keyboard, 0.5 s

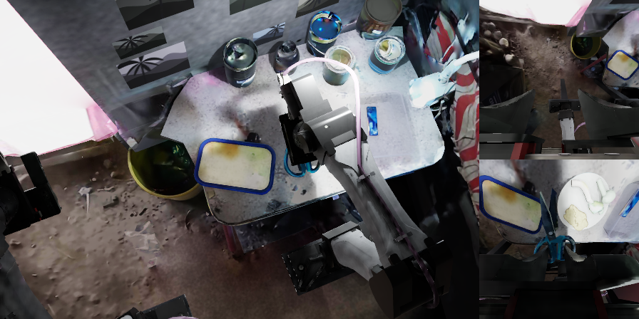R 130 910 234, -7 96 26, 96 0 27, 31. L -352 741 102, -18 87 45, 93 1 36, 87. Camera 1051, 0 97 23, 100 0 0

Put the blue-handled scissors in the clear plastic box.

R> d60 r1 w10 i2 e7 x31
